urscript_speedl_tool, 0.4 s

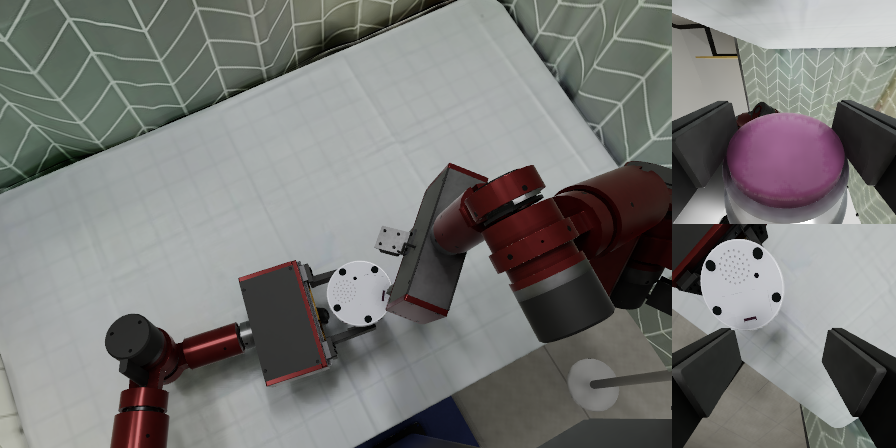R 90 666 174, -13 99 6, 34 -1 94, 61. L 28 762 151, 95 -7 30, -30 0 95, 70. Camera 858, 0 95 32, 100 0 0

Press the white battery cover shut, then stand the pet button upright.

speedl(in_tool([-0.129, 0.154, -0.072, -0.12, 0.19, 0.68]), a=5) # right
rq_move(55) # right
speedl(in_tool([0.000, 0.000, 0.000, 0.00, 0.00, 0.00]), a=5) # left
rq_move(158) # left
